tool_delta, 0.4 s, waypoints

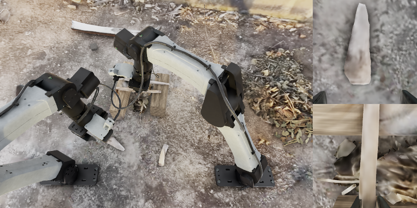R -72 594 373, -19 98 0, 15 3 99, 13. L -203 607 213, 21 97 -12, -50 0 -87, 59. Camera 711, -1 89 46, 100 1 0

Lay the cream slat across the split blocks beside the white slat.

R501493516497504500494 L500500500501500501501
